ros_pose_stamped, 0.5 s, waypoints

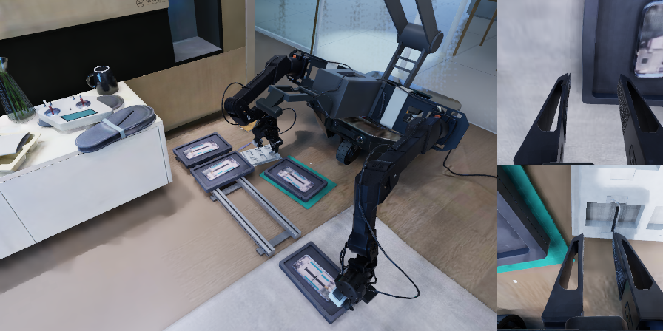R 80 -251 50, -13 6 -99, -24 -97 -3, 22. L 425 454 90, 0 0 -100, -8 -100 0, 33. Camera 964 611 1024, -48 -58 -66, -77 64 0
right_pose: {position: {x: 0.0798, y: -0.2513, z: 0.0503}, orientation: {x: -0.990, y: 0.122, z: 0.068, w: 0.021}}
right_gripper: {position: 0.0220}
left_pose: {position: {x: 0.4245, y: 0.4540, z: 0.0898}, orientation: {x: -0.999, y: 0.038, z: 0.000, w: 0.000}}
left_gripper: {position: 0.0333}

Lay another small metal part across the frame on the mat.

right_pose: {position: {x: 0.0754, y: -0.2625, z: 0.0409}, orientation: {x: -0.988, y: 0.131, z: 0.075, w: 0.010}}
right_gripper: {position: 0.0218}
left_pose: {position: {x: 0.4244, y: 0.4541, z: 0.0897}, orientation: {x: -0.999, y: 0.037, z: 0.000, w: 0.000}}
left_gripper: {position: 0.0336}
